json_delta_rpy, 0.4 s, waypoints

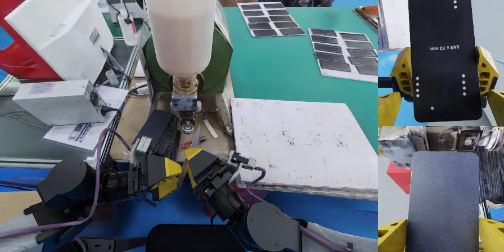R 193 6 208, 77 64 0, 0 -1 -100, 72. L 155 36 209, 18 -98 -3, 0 -3 100, 91. Camera 58 5 561, 54 2 -84, 2 -100 -1

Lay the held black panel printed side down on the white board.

{"right": {"position": {"x": 9.5, "y": -40.1, "z": -5.1}, "rotation": {"roll": -7.2, "pitch": 1.7, "yaw": 1.2}, "grip": 0.65}, "left": {"position": {"x": 6.6, "y": 28.7, "z": -1.7}, "rotation": {"roll": 5.2, "pitch": -1.6, "yaw": -0.5}, "grip": 0.97}}
